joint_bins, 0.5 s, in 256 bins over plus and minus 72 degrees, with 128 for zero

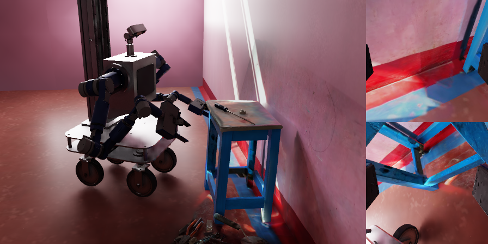R joints -77 45 109 -126 87 94 35, 427 -279 -51, 45 62 -64, 13 -76 -64, 76. L joints -44 -89 108 -144 31 34 -21, 389 393 -188, 92 -1 -39, 0 -100 1, 86. Camera 948 -1737 567, -32 88 -34, 94 34 0

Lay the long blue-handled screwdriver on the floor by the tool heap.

186 151 86 145 116 150 185 225 128 128 128 128 128 128 128 255
